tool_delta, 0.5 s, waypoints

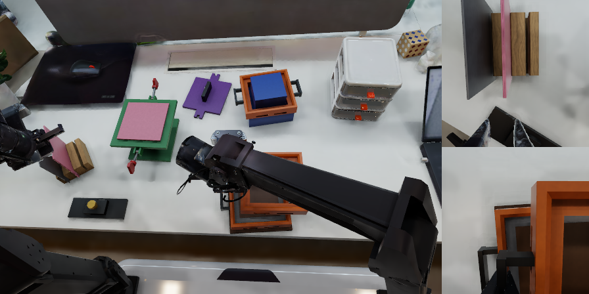R -40 625 256, 0 94 33, 100 2 -4, 6. L -491 564 316, -17 94 29, 86 0 50, 15. Camera 742, -9 87 48, 99 11 0

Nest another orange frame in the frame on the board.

R473467512499502491494 L500500500500499499501
